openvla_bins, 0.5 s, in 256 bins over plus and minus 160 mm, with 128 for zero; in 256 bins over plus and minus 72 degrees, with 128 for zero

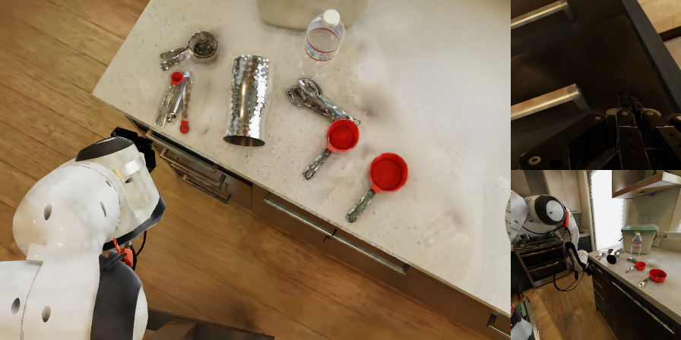R -261 -70 1124, 27 -33 91, -69 -72 -6, 0. Camera 884, 1 -19 -98

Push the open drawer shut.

128 128 127 128 128 128 0
